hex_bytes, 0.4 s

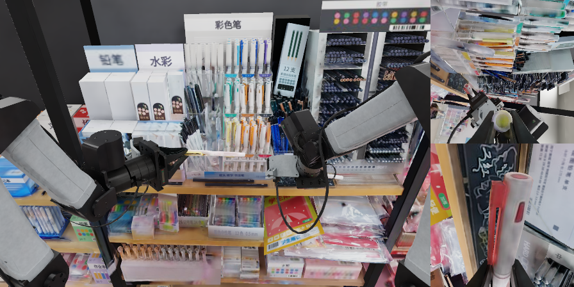R 225 519 615, 18 77 62, 1 -63 78, 16. L -89 414 570, 75 11 66, 2 -99 15, 12. Camera 570, -2 56 83, 100 3 0

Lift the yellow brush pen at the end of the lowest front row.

7FC7F58098097F07F4E82800800800800800800F33
